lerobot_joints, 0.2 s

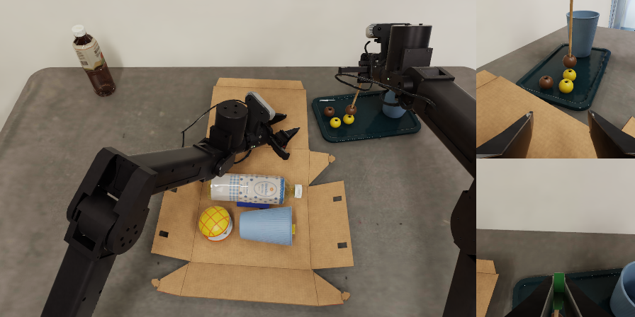R joints 2 120 104 -13 0 0, 619 -280 201, 84 3 -54, 3 -100 0, 8. L joints -32 141 99 28 24 8, 532 -108 98, 53 -80 -26, -83 -55 0, 45. Camera 1 -4 718, 57 2 -82, 1 -100 -1
{"right_j1.pos": 2.2, "right_j2.pos": 120.3, "right_j3.pos": 104.1, "right_j4.pos": -13.4, "right_j5.pos": 0.0, "right_j6.pos": 0.3, "right_grip.pos": 9, "left_j1.pos": -31.9, "left_j2.pos": 141.1, "left_j3.pos": 98.8, "left_j4.pos": 27.5, "left_j5.pos": 23.5, "left_j6.pos": 7.5, "left_grip.pos": 51}

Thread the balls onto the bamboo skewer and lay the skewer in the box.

{"right_j1.pos": 2.0, "right_j2.pos": 120.8, "right_j3.pos": 103.2, "right_j4.pos": -12.3, "right_j5.pos": -0.2, "right_j6.pos": 0.2, "right_grip.pos": 0, "left_j1.pos": -31.9, "left_j2.pos": 141.1, "left_j3.pos": 98.8, "left_j4.pos": 27.5, "left_j5.pos": 23.5, "left_j6.pos": 7.5, "left_grip.pos": 50}
